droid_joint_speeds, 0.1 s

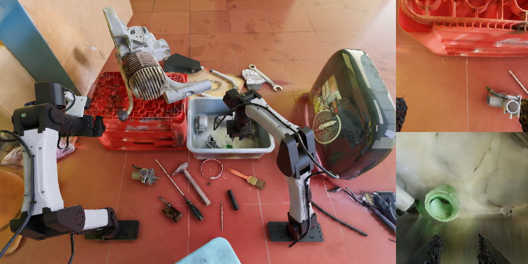R joints 29 123 112 -79 -1 29, 360 -144 114, -1 1 -100, 0 -100 -1, 31. L joints 12 77 99 -84 7 10, 274 390 316, 48 -3 -88, -1 -100 3, 94. Camera -142 7 937, 54 2 -84, 1 -100 -1

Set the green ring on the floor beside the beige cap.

[-0.01, -0.01, -0.01, 0.02, 0.00, -0.02, 0.68, 0.00, 0.00, 0.00, 0.00, 0.00, 0.00, 0.00]
